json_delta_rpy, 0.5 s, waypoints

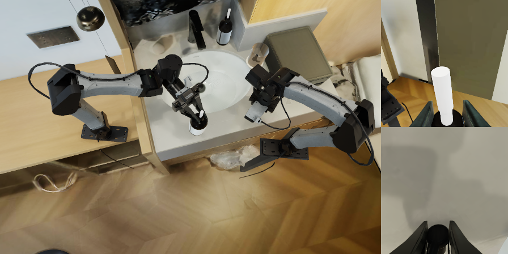R 149 -256 115, 8 -5 -100, 46 89 0, 20. L 14 -10 292, -72 -69 -7, -69 72 0, 26. Camera -237 13 980, 30 1 -95, 8 -100 2

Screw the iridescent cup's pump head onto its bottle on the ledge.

{"right": {"position": {"x": -3.1, "y": 12.1, "z": 28.6}, "rotation": {"roll": 4.2, "pitch": 0.1, "yaw": -2.7}, "grip": 0.00}, "left": {"position": {"x": 0.8, "y": -0.8, "z": -0.4}, "rotation": {"roll": 0.0, "pitch": -0.1, "yaw": 0.4}, "grip": 0.00}}
